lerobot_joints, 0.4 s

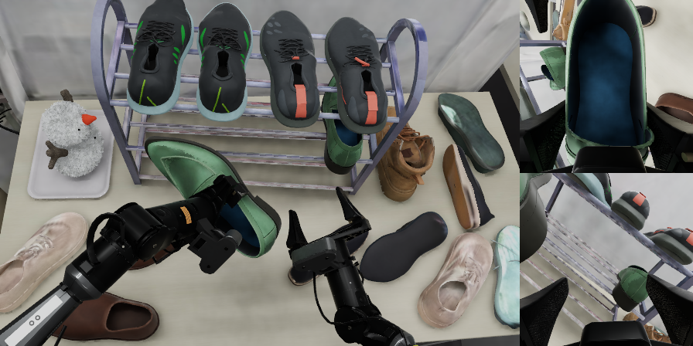R joints 38 61 -16 41 -48 -69, 298 -187 274, 98 20 -1, 17 -78 61, 99. L joints -43 87 -80 -8 46 105, 282 -10 317, 43 -56 -71, -40 58 -71, 84. Camera -3 6 1046, 43 -10 -90, -5 -99 9
{"right_j1.pos": 37.7, "right_j2.pos": 61.5, "right_j3.pos": -16.2, "right_j4.pos": 41.0, "right_j5.pos": -48.1, "right_j6.pos": -69.4, "right_grip.pos": 99, "left_j1.pos": -43.5, "left_j2.pos": 86.9, "left_j3.pos": -80.4, "left_j4.pos": -8.5, "left_j5.pos": 45.8, "left_j6.pos": 105.4, "left_grip.pos": 84}

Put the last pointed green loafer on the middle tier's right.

{"right_j1.pos": 46.1, "right_j2.pos": 56.0, "right_j3.pos": -9.3, "right_j4.pos": 31.8, "right_j5.pos": -52.1, "right_j6.pos": -76.7, "right_grip.pos": 100, "left_j1.pos": -43.9, "left_j2.pos": 86.8, "left_j3.pos": -80.8, "left_j4.pos": -7.3, "left_j5.pos": 44.8, "left_j6.pos": 105.3, "left_grip.pos": 43}
